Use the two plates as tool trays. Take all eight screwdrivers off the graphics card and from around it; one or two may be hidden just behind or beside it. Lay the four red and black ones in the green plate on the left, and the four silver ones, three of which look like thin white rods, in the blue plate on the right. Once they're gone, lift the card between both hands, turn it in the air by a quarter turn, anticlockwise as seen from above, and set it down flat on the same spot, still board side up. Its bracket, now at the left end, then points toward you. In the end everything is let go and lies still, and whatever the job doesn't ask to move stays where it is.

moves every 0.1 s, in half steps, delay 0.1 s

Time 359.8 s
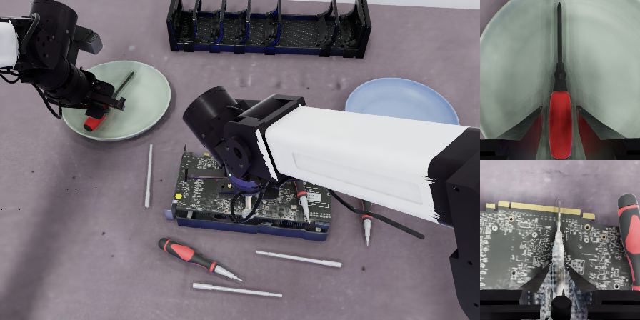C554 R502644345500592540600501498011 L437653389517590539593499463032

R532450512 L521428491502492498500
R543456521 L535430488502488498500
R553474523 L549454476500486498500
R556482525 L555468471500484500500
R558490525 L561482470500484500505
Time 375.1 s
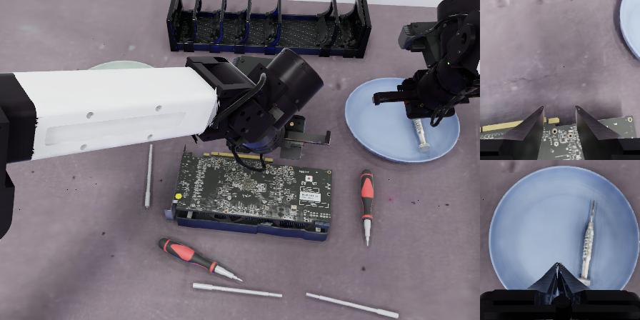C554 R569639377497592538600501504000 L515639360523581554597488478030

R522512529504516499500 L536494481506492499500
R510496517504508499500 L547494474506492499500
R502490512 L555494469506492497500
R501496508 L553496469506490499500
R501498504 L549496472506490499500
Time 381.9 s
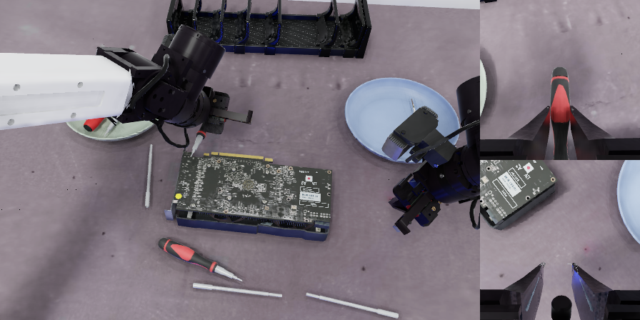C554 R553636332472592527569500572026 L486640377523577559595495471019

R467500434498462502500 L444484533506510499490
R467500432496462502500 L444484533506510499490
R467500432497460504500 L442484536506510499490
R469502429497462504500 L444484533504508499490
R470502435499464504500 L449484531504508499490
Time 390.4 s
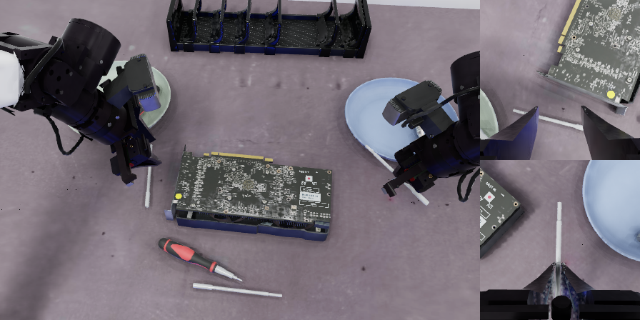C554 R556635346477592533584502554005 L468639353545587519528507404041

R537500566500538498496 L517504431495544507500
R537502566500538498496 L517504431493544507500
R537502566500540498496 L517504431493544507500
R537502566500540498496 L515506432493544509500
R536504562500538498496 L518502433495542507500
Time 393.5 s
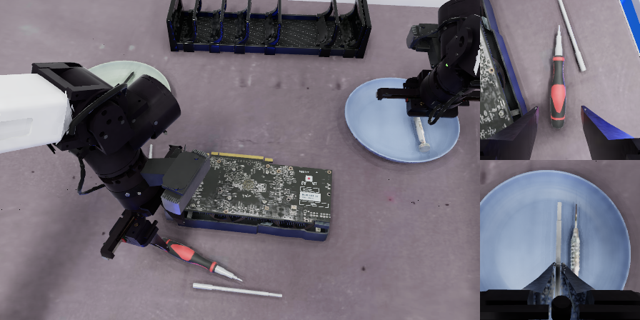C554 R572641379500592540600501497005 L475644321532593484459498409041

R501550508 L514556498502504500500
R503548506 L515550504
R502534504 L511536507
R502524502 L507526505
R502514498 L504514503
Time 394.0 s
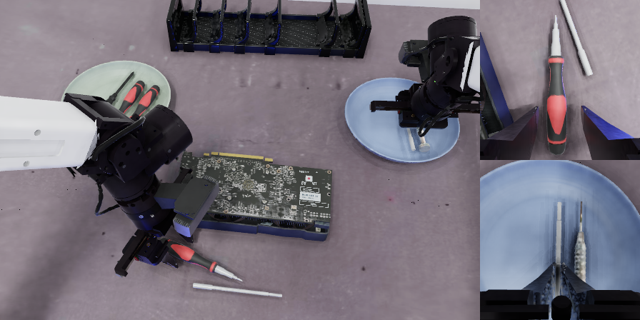C554 R572650381500592540600501497005 L477655320532593483457498410041

R502510498 L502508504
R501508496500500500514 L502502504502500500460
R501506496500500500511 L501502504502500500460
R501504496498500500507 L500500502502500500474
R501502496 L500500502500500500481
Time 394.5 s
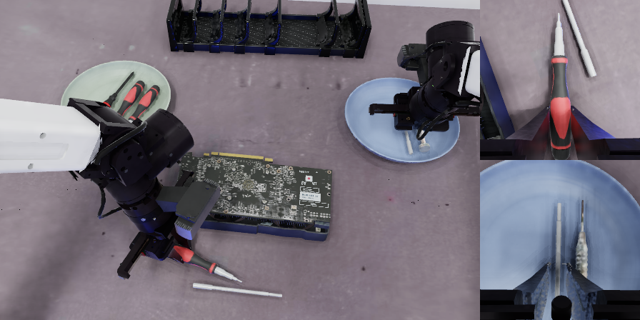C554 R572652382500591540600501497015 L478656320532593483457498410020

R501502496 L500500502500500500481
R502502498 L500500502500500500481
R499474496 L500476502
R497446494500498500500 L500454502
R488430487500486498500 L495438509502488500490
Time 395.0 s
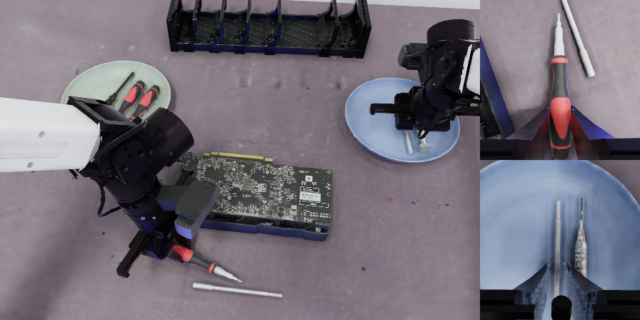C554 R572648381500592539600502497015 L478653320532593483457498410020

R479428480498476496500 L492438513500476500490
R465448464496470497500 L483446522498468500490
R454460453496468499500 L476452533500466500490
R445478449496466499507 L471464542500464502490
R445490447494466499507 L470472546500464502490
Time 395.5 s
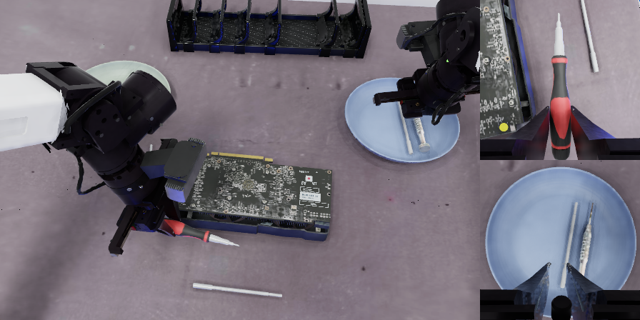C554 R567636374496592538599499515016 L475642325536593489475499403020

R445498447494466497507 L466482551500464500490
R443500447496468499500 L464486553500466500490
R445500447498468498500 L466490553502466500490
R445498449498468498500 L466494553502466500490
R445496450498468498500 L467496555502466500490
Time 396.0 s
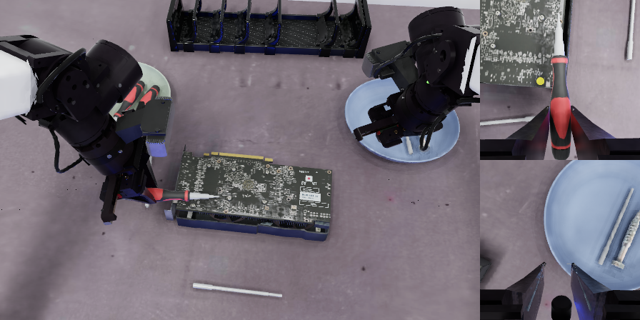C554 R554636361489594532592498539024 L467640336537593499502498400020

R443498449498468498500 L467494559502466500490
R443500445496468499500 L469494558502466500490
R445500445496468499500 L467496557502464500490
R447498444496468499500 L467496557502464500490
R447498444496468499500 L467494559502464500490
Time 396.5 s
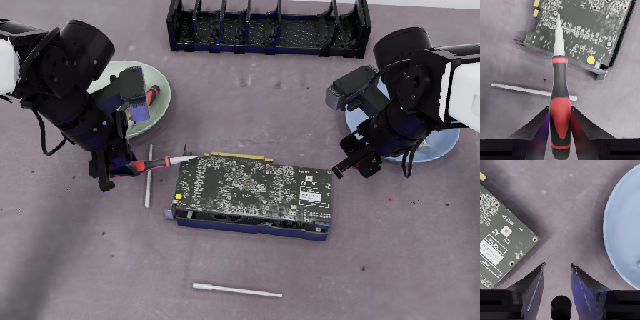C554 R542636349485595526580496560024 L459640348535593508528498404020

R445498445496468501500 L467494559502466500490
R444498443496468501500 L465494557502466500490
R446498442496468499500 L465494557502466500490
R446500442496468499500 L465494557504464499490
R448500442494468499500 L465494557504464501490
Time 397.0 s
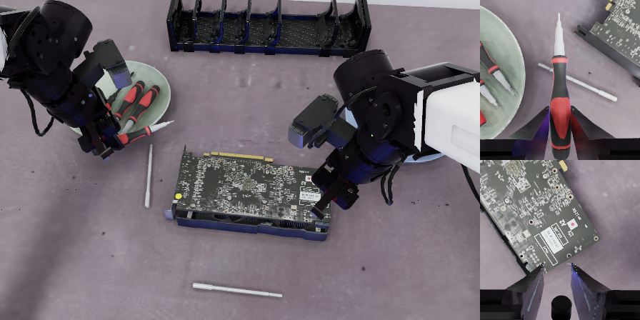C554 R528636336481596519561497579024 L451640362532593518554497416020

R448500442494470499500 L463494559502464502490
R448498442494470499500 L463494559502464500490
R448498440496468499500 L463494557502464500490
R448498440496468499500 L463494557502464500490
R450498442496470499500 L463494557502464502490
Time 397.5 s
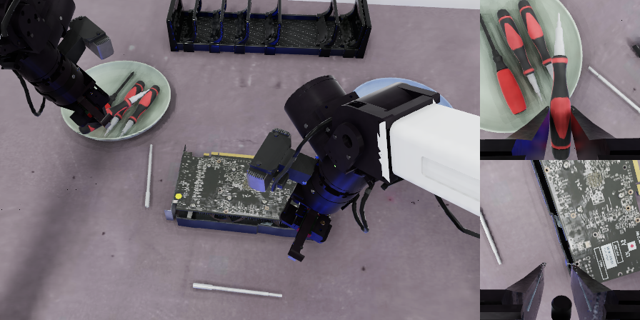C554 R517636324480597512542498591024 L444640373526593525573498432020

R450500442494470499500 L463496555502464502490
R455502445494472499500 L464496549502468502490
R471502461496480499500 L474496534502476500490
R478506471496486501500 L476500531502480500490
R479512474496488501500 L478502533502484502490
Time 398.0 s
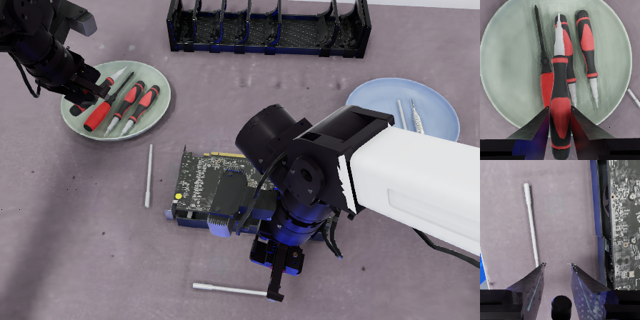C554 R507636314480598505523500597024 L437640384520593530586498450020

R479516474496488501500 L476502533502484502490
R481514478498490500500 L479500529502486502490
R484508482498492502500 L483500524502488502490
R488508485498494502500 L484500520502490502490
R490508485498494500500 L484500520502490502490
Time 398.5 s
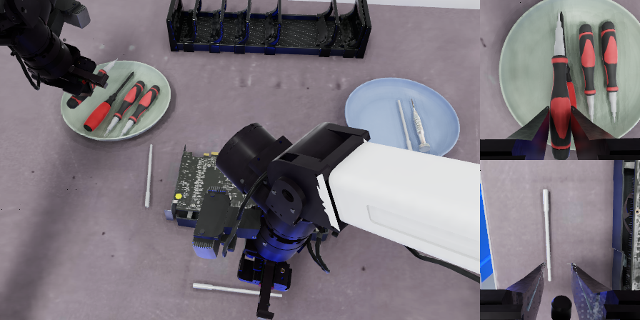C554 R503639310480598503516500599024 L434641389517593532591498458020

R490508485498494500500 L484500520502490502490
R490506485498494500500 L486500520502492502490
R490506487 L488498516502492502490
R495504491 L489498511502494502490
R499502494 L493496509
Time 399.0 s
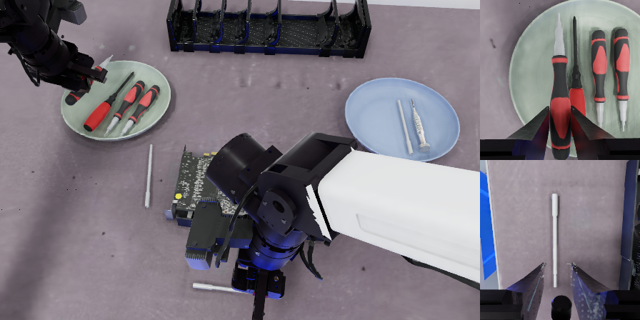C554 R501641308481598502513501599024 L432642392516593533592498461020

R499500496 L493496509
R499500496 L495496507
R499500496 L495498507
R499500496 L495498507
R499500496 L497498504
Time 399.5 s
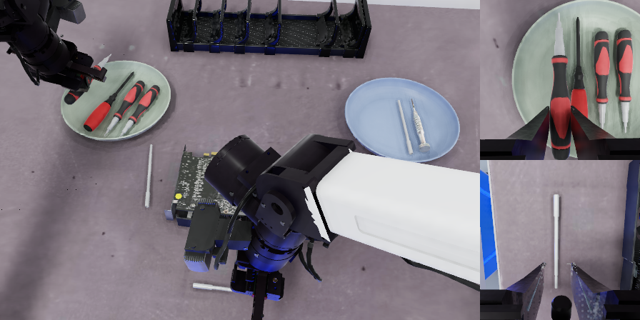C554 R501641308481598502513501599024 L431642392515593533593499463020

R499500496 L498498502
hold
hold
hold
hold
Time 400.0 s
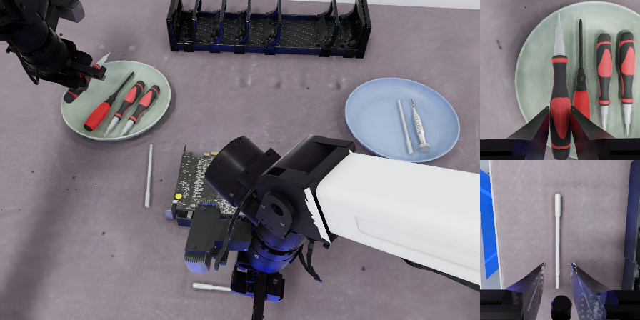C554 R501641307480598501513501599024 L431641393515593534593499463020

hold
R488524502500498500500 L501516504
R474550505 L499532508
R473560507500498500500 L499542508
R475554507 L499544506
R483538506500498502500 L499534506
R491528505 L499530504
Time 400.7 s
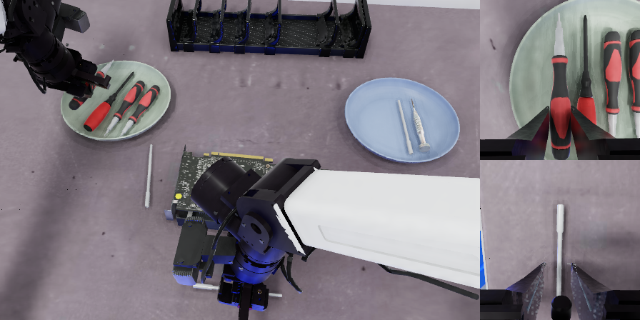C554 R496652308481598500511502599024 L431648395515593534593499463020

R495516505 L498522502
R498510502 L498520500
R500506502502498500490 L500514500
R500506502502498500490 L500510498
R502506500500500500480 L500508498498500500514
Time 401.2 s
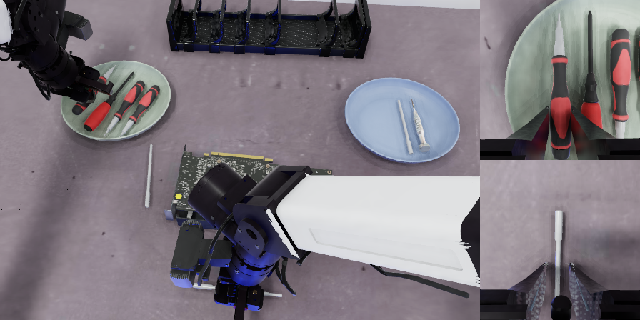C554 R495654308479598501511501599018 L431652395515593535593499463020

R504506498500498498485 L500506498498500500511
R505506495 L500506498498500500508
R505504495 L500506498
R504504498 L500504498
R504504498
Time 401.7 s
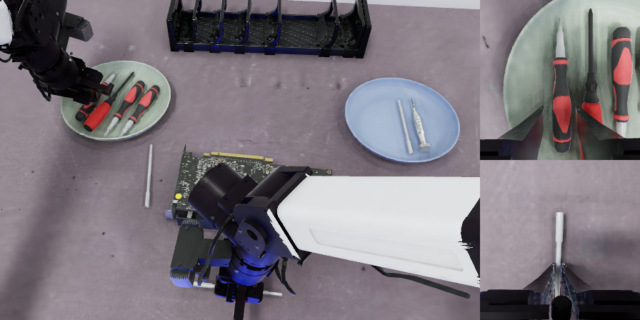C554 R495654309479598502511501599005 L431652395515593534593499463030

R502496498 L500490498
R502488500 L500478498
R504472499 L500456498
R502456500 L500440500
R495462507 L500454500
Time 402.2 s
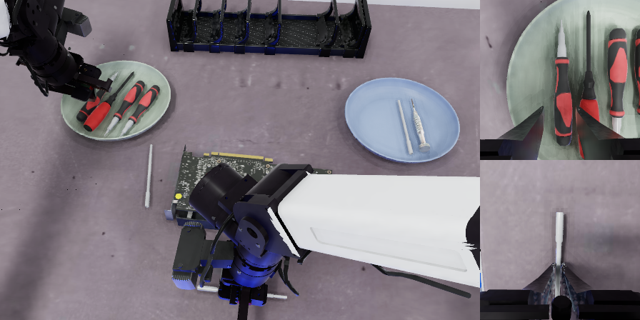C554 R497653307482598499510503599005 L431648395514593533593499463030

R491476509 L500480498
R493488509 L499496496
R491488509 L500496498
R491488509 L500496500
R491488509 L500496500
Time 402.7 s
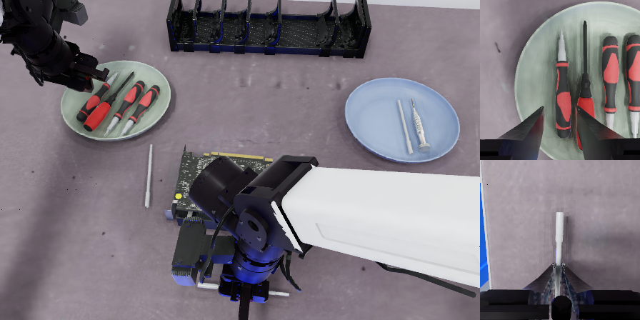C554 R497650307482598499510503599005 L431644395514593534593499463030

R493490509 L500496500
R495492507 L500496500
R497496504
hold
hold
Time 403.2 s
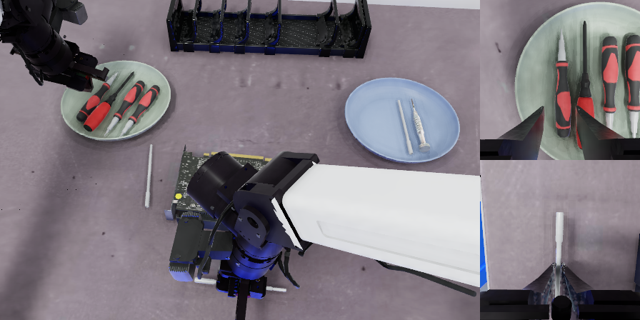C554 R496649308480598501511502599005 L431644395514593534593499463030

hold
R504472503500502500497
R509444507500504500497
R523438519498516500497
R540450531496528499497
R551472540496532497497
R554484546498532498497
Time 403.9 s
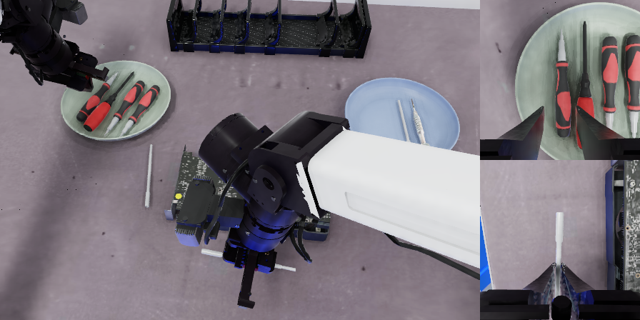C554 R500637314479598504522501598005 L431644395514593534593499463030

R555494550498532498497
R555498551498532498497
R553500552498532500497
R555504551498532498497
R553502552498532498497
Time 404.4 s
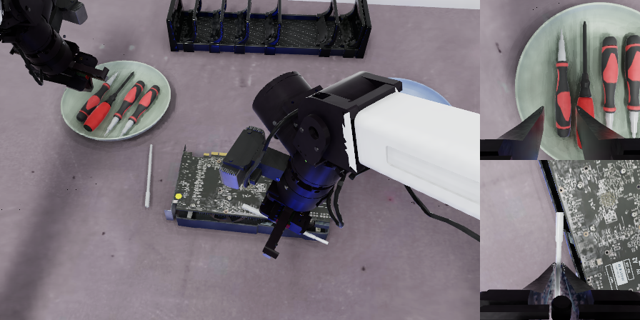C554 R514635328481598509548501587005 L431644395514593534593499463030

R553504552498532498497
R555504551498534500497
R555504550498534500497
R553502552498532500497
R553502552498532498497
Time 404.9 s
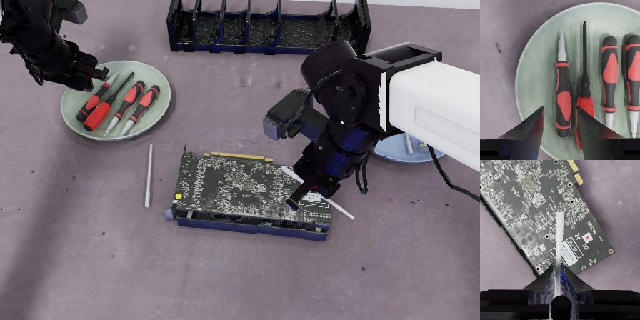C554 R525635340484598513568501573005 L431644395514593534593499463030

R555504551498532498497
R555504550498534500497
R555504550498534500497
R555504550498532500497
R555504550498532498497
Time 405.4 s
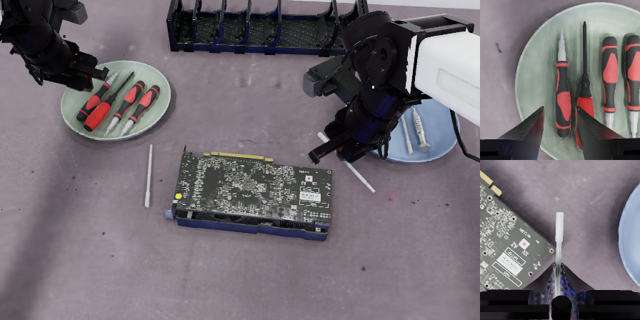C554 R537635353488598517585501553005 L431644395514593534593499463030

R555504550496534499497
R555504550496534501497
R554506548496534501497
R554506548498532500497
R554506548498532498497
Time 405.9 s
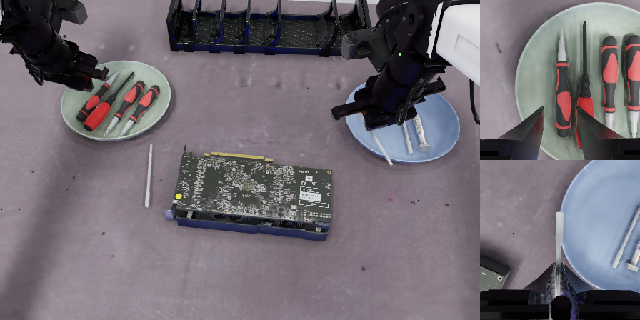C554 R550635367492598520596502529005 L431644395514593534593499463030

R554508548496534499497
R549510540496530501497
R535510524496522501497
R529516519496516501497
R522522517496514499497
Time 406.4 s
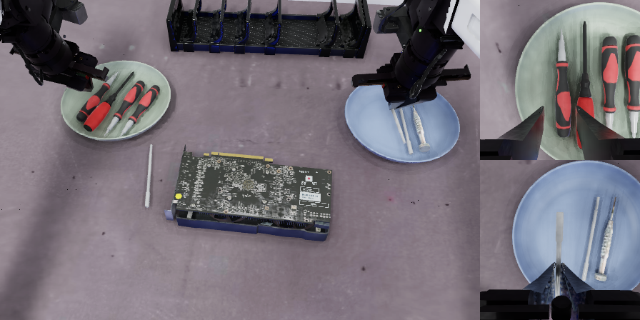C554 R561635377496598521600502508005 L431644395514593534593499463030

R522526515496512499497
R520524512496510499497
R517518510498508500497
R515518508498508500497
R513516508498506500497
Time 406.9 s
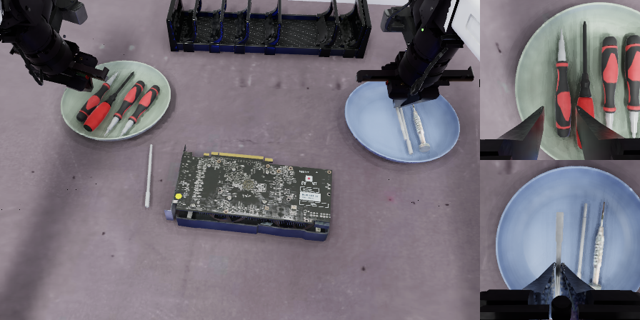C554 R564638381498598521600502501005 L431644395514593534593499463030

R513516508498506498497
R513516508498506498497
R511516505498506498497
R508512499
R506510499
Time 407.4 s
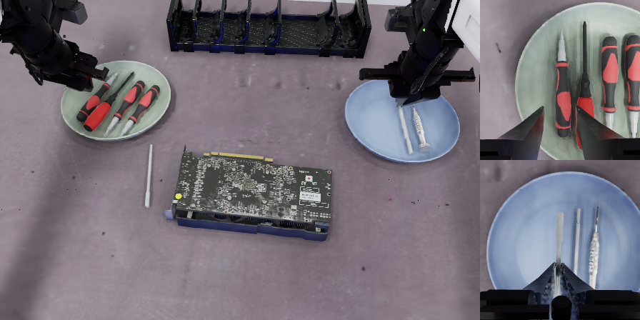C554 R566640383498598521600502498005 L431644395514593534593499463030

R506510499
R506510499
R506510499
R504506499
hold
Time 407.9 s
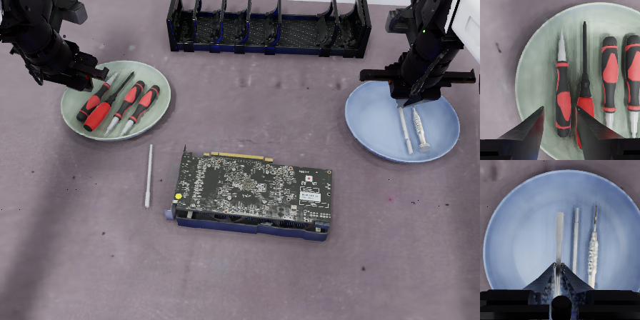C554 R566641383499598520600502497005 L431644395514593534593499463030

hold
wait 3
R501520504
R499540510
R499552510
R501550508
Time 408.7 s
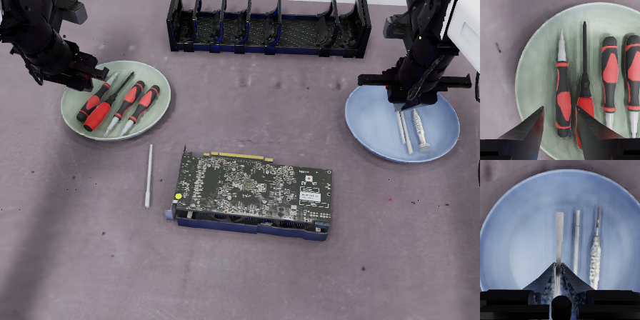C554 R567647384499598520600501497005 L431644395514593534593499463030

R501532506
R501522504
R500512502
R500510500
R500506498498500500514
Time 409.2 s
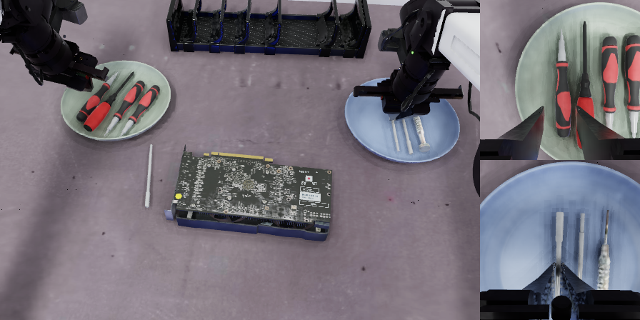C554 R567651385499598520600501497005 L431644395514593534593499463030

R500504498498500500511
R499502496498500500507
hold
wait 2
R498472498
R496444497
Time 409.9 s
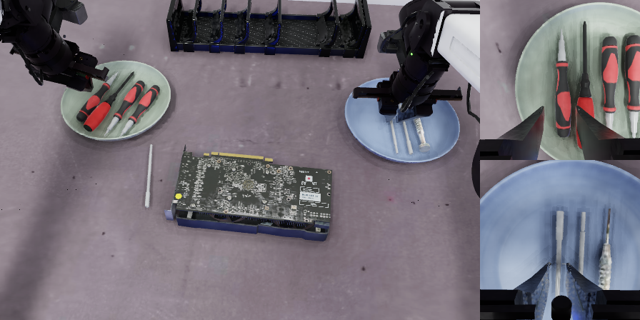C554 R567651385499598519600501497015 L431644395514593534593499463030

R483430494504498501500
R470430490506498501500
R452444486508498501500
R439458482506498501500
R433476480506498499507
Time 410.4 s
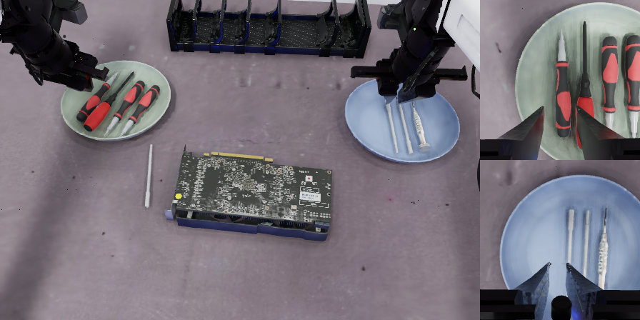C554 R561638383498597523600502498015 L431644395514593534593499463030

R433488480508498499507
R433494482508500501507
R432494485510500501500
R432494485510500501500
R432494485510500501500
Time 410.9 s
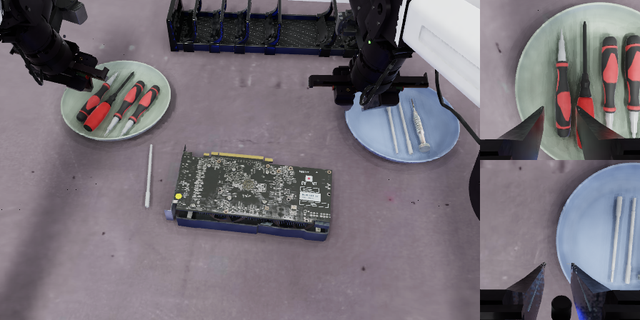C554 R544636377498596527600502500024 L431644395514593534593499463030

R432494485510500501500
R432494485510500501500
R433494484510500501500
R433494484510500501500
R431494483510500499500
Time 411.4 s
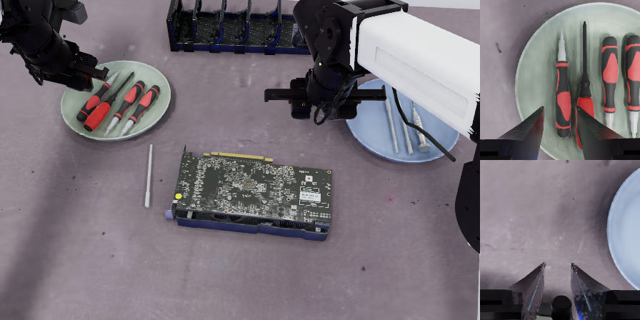C554 R527636372497595532600502502024 L431644395514593534593499463030

R431494483508500499500
R431494483508500501500
R433496482508502501500
R433496482510502501500
R433498482510500501500
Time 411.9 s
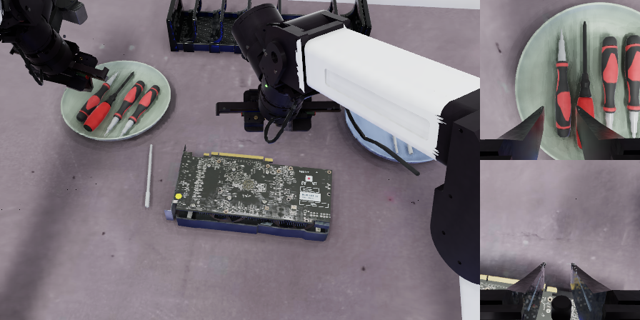C554 R510635366497593537600502503024 L431644395514593534593499463030

R431502481508500499500
R433502482508500499500
R433498482508502499500
R433494482508502501500
R435496482508500501500
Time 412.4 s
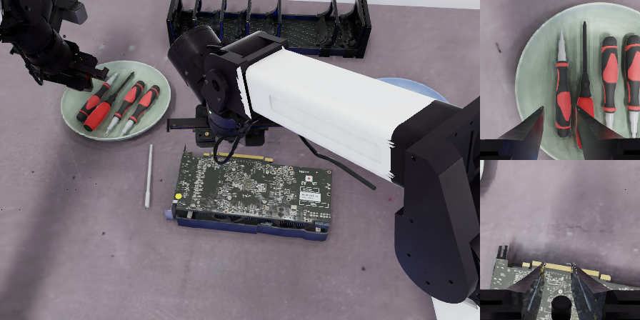C554 R493635361496590542600502505024 L431644395514593534593499463030

R435498480508500499500
R433498482508500499500
R433498480508500499500
R435500480508500499500
R443500483508502499500
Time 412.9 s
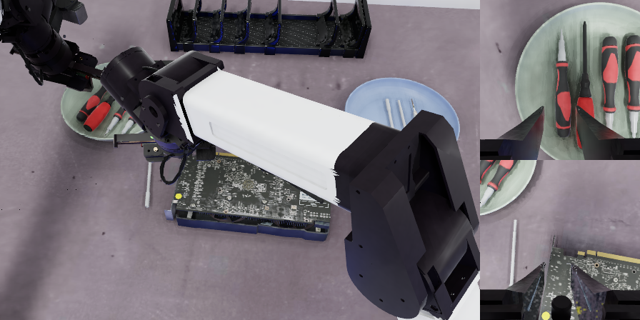C554 R475635356495588548600502507024 L431644395514593534593499463030

R462500489
R473508491
R477512497504502498500
R477516495
R479512493
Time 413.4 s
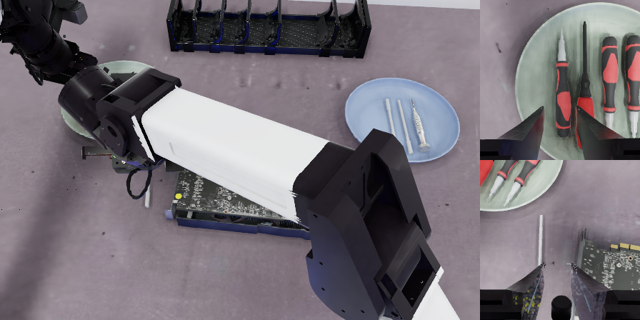C554 R467637353495587550600502506024 L431644395514593534593499463030

R483508496
R488506498504500499500
R488506498
R488508500
R488510500
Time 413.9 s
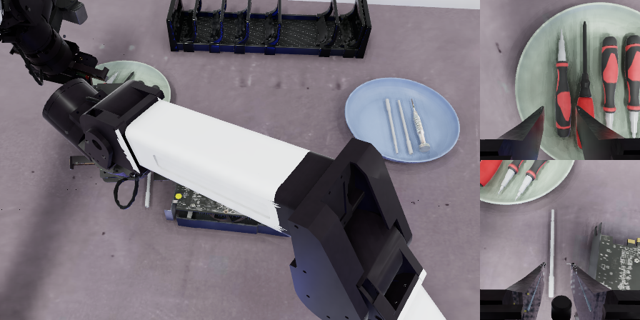C554 R463639352495586550600502507024 L431644395514593534593499463030

R490504499
R494500501
hold
hold
hold
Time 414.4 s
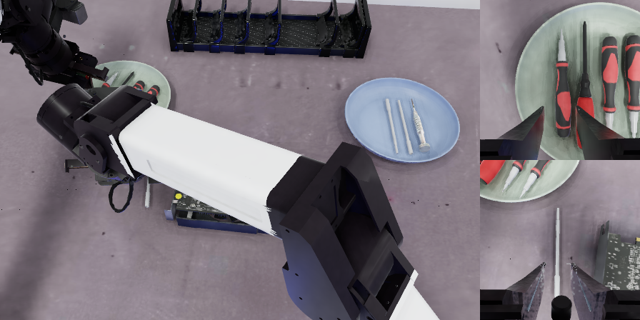C554 R461640351495586550600502507024 L431644395514593534593499463030

R500526512
R499552520
R497564523502498500500
R499558520
R496534513
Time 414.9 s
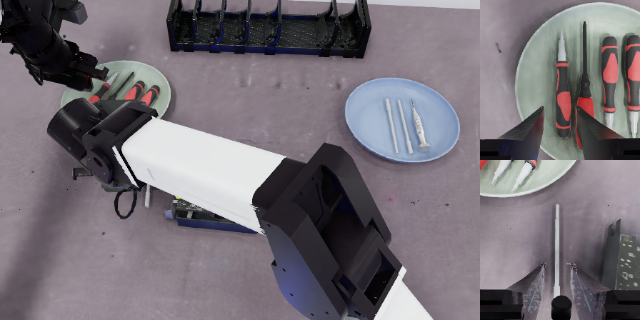C554 R461650355496586551600501507024 L431644395514593534593499463030

R495522507
R497522504
R498520502
R500514500
R500506500500498500490
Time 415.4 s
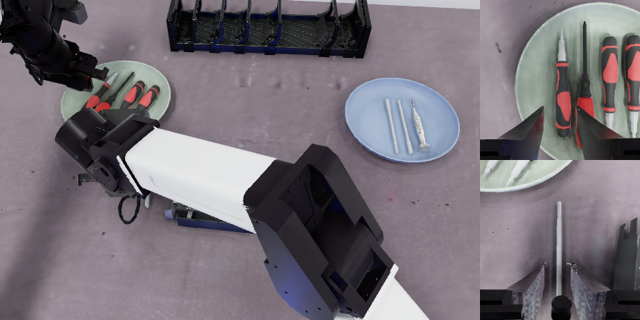C554 R461654356495585552600501507024 L431644395514593534593499463030

R500506500500498500490
R502506498498498498494
R499506496
R499506496
R499506496
